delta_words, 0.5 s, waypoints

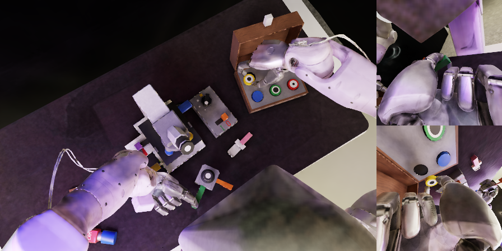R 192 876 332, -17 98 -12, 63 1 -78, 30, tips -56 -75 197, -51 -111 197, -28 -76 100, -9 -79 93, 10 -87 83. L 19 867 -49, 79 5 -62, -13 99 -7, 20, tips -47 82 195, -47 111 195, -23 75 103, -3 77 97, 16 85 87. Camera 952, 0 98 20, 100 0 0

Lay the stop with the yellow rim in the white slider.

R left 16 up 37 near 98 tipnear 1 ccw 21 tipright 1 close 6 L right 0 tipaway 0 close 15t500500500
